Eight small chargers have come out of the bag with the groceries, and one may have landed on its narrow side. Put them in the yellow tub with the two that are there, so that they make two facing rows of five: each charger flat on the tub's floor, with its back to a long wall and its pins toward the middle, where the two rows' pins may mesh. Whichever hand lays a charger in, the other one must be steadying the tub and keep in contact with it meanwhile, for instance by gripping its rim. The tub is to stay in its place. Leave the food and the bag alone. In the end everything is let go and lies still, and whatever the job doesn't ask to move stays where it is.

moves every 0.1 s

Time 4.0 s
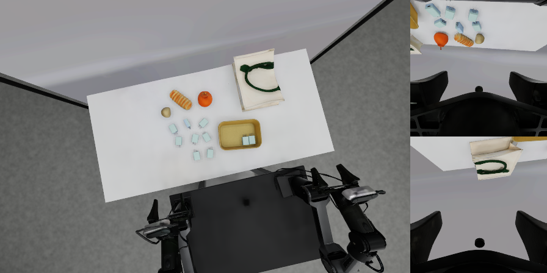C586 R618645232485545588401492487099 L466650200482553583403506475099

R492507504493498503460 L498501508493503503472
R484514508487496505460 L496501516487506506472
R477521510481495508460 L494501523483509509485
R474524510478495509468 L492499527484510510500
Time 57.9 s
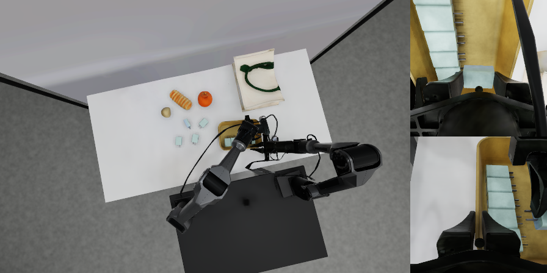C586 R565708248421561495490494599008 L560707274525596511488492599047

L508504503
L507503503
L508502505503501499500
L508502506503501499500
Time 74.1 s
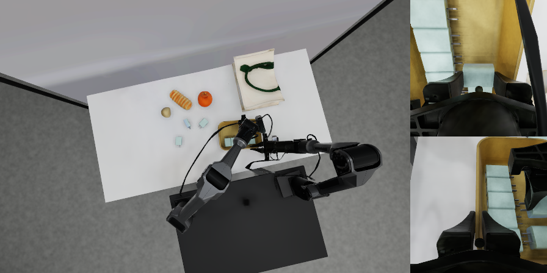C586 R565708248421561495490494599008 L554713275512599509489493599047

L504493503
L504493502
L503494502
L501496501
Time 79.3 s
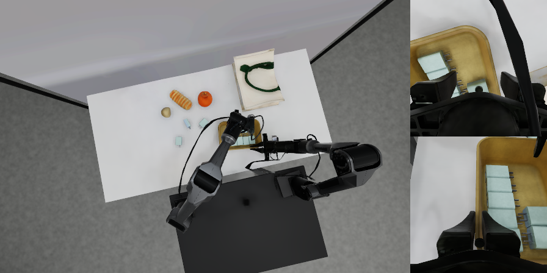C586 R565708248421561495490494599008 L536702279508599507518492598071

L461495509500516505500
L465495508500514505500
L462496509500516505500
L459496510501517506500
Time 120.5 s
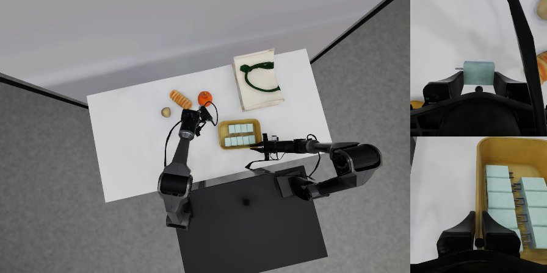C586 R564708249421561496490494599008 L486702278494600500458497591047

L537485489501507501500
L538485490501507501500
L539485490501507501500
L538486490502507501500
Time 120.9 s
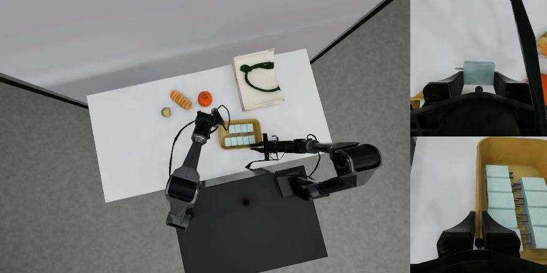C586 R564708249421561496490494599008 L499700275492600502467496594047

L539487491503507500500
L540488493503507500500
L539489494503507500500
L540490494503507500500
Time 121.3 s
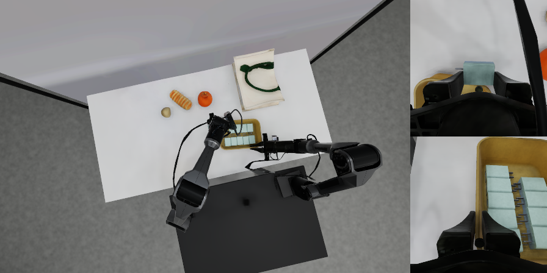C586 R564708249421561496490494599008 L512697273493600506475493597047

L541493493502508501500
L540496493502507501500
L539504494502507501500
L536509496502507500500
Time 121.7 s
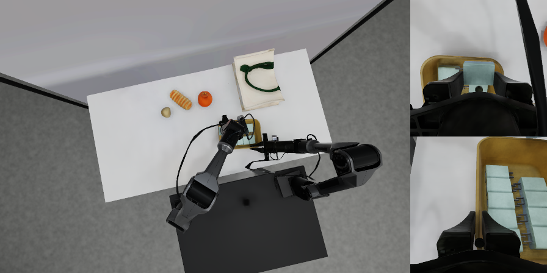C586 R564708249421561496490494599008 L526698271492599508484490598047

L527509499502505500500
L514513503502504500500
L506515508502502499500
L502515510
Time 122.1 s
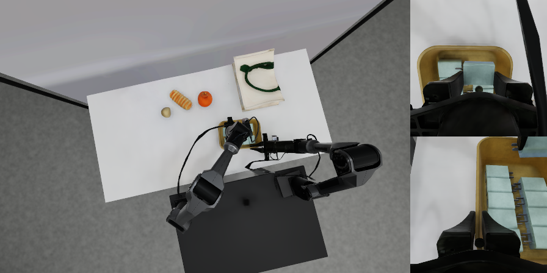C586 R564708249421561496490494599008 L531703270492599509488490599047

L500514509
L498511508502501499500
L498506507
L498505506
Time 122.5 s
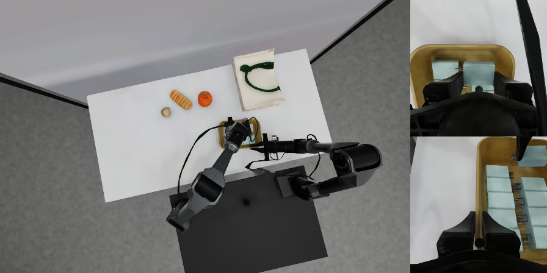C586 R564708249421561496490494599008 L531707271493599510489489599047

L497506505
L496508505
L496509505
L496508505
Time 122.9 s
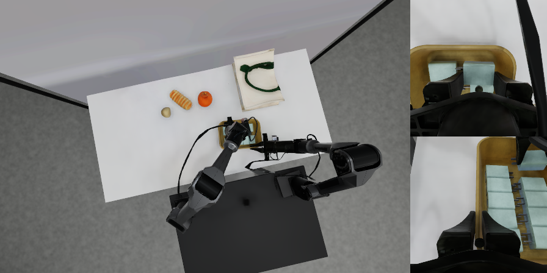C586 R564708249421561496490494599008 L531710272493599510489489599047

L496505504
L496502504
L497500503
L497500503
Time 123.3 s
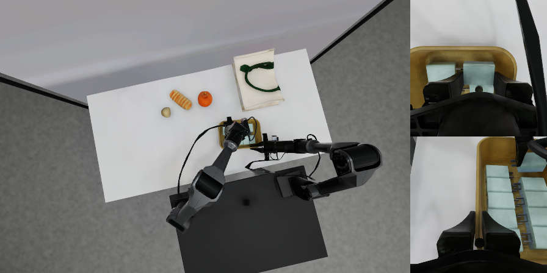C586 R564708249421561496490494599008 L531711272493599511489489599047

L497500503
L497500503
L497500502
L498500501
hold
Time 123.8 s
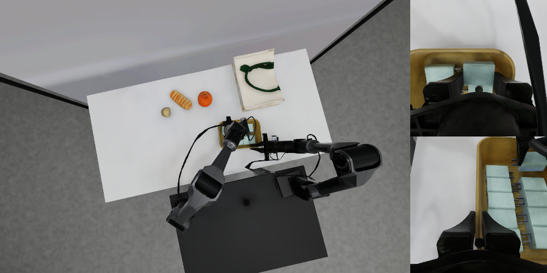C586 R564708249421561496490494599008 L530711273493599511489489599047

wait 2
L500501502
L500504503
L501507503
L502509503
L504508503
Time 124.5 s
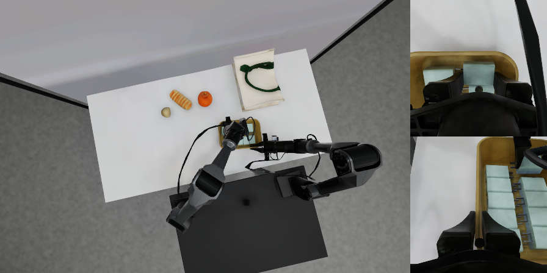C586 R564708249421561496490494599008 L530714273493599510489489599047

L506507503
L506506503
L506505504
L506503504
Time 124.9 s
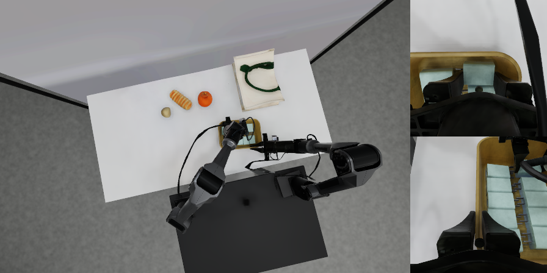C586 R564708249421561496490494599008 L530716273492599510490489599047

L506503503
L506504502
L506504501
L505504500
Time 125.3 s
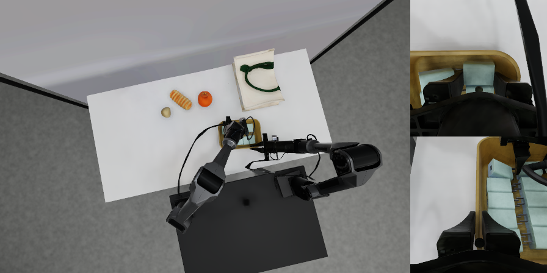C586 R564708249421561496490494599008 L530717274493599511490489599047

L504503500
L504502500
L504502499
L504502499
L504501499
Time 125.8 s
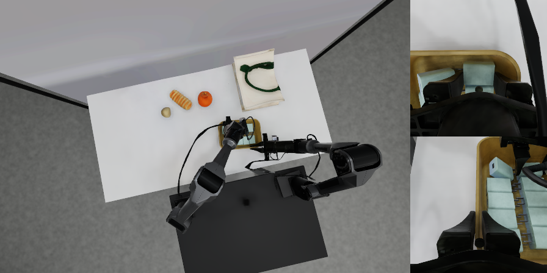C586 R564708249421561496490494599008 L530718274493599511489488599047

L504501499500500500514
L503501499499500500507
L503500499
hold
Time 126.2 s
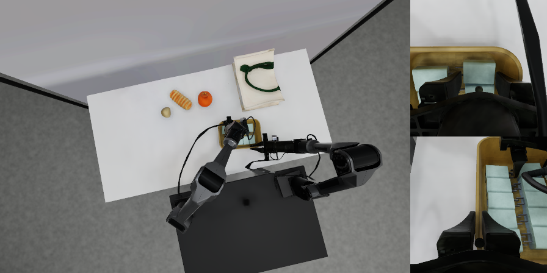C586 R564708249421561496490494599008 L532718274493599511490488599054

hold
hold
hold
L499487498
L499476497
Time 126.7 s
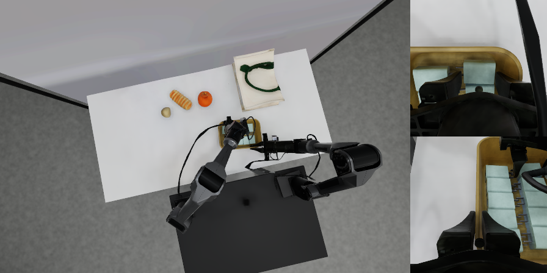C586 R564708249421561496490494599008 L531717274492599511489489599054

L496458493499499498500
L494445489499498496500
L481448483498495491517
L466457478496492487517
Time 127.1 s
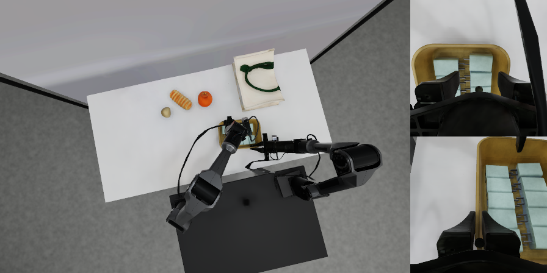C586 R564708249421561496490494599008 L529701270498600510487490599066

L458471479496491486509
L458479483497491486500
L465483486499493488500
L471485488500494489500
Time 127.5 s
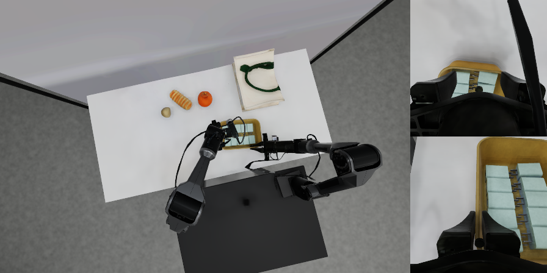C586 R564708249421561496490494599008 L515694264511599505476497597070

L476487489500495490500
L479489491500495492500
L482490493501496493500
L485491495501496494500
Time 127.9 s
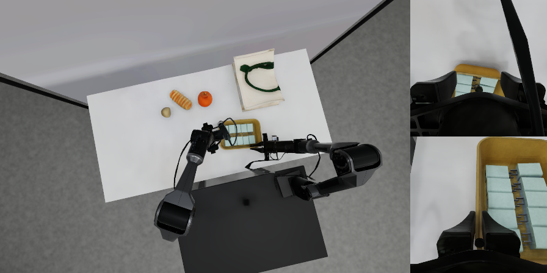C586 R564708249421561496490494599008 L509691260518598505472500596070

L488493495501497496500
L490494496501498497500
L491495496
L492495496
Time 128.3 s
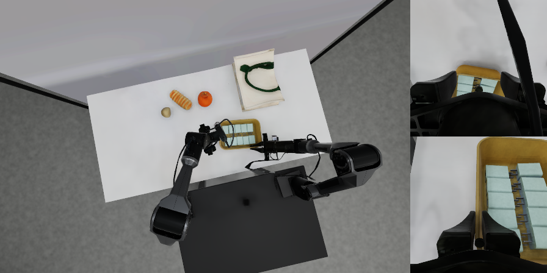C586 R564708249421561496490494599008 L506690259521598506471501596070

L491495496500498498500
L491496496
L494497496
L497498496
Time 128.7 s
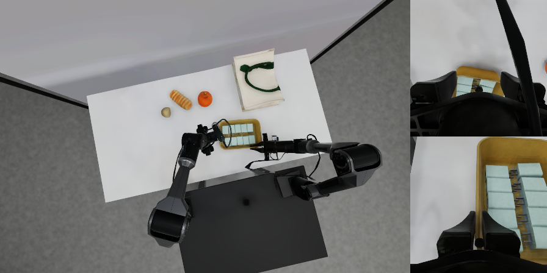C586 R564708249421561496490494599008 L504689259521597506470500595070

L498499497
L498499497
L498499497
L499499498
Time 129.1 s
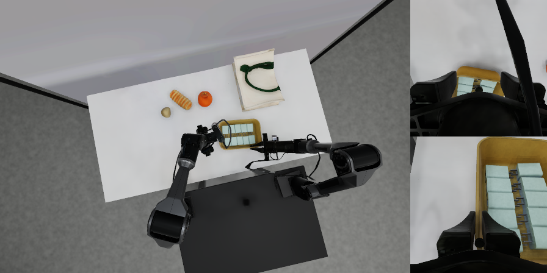C586 R564708249421561496490494599008 L504689258522597506470501595070

hold
hold
hold
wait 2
R500500500500500500522
